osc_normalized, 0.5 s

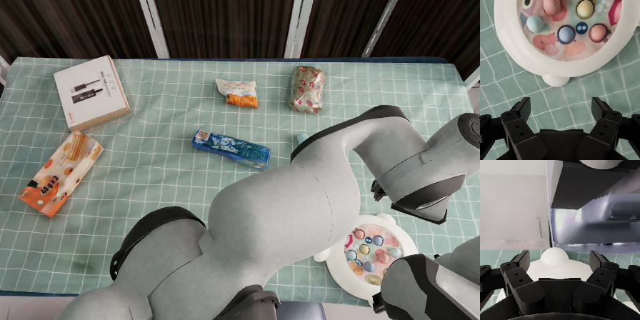R 232 -333 89, -21 13 -97, -3 99 14, 75. L 460 -359 97, -3 -4 -100, 32 95 -5, 75. Camera 209 -5 865, 40 2 -91, 6 -100 0

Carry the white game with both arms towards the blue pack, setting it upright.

[0.000, 0.000, 0.000, 0.000, 0.000, 0.000, -0.76, -0.028, -0.064, -0.060, 0.002, -0.004, -0.087, -0.75]
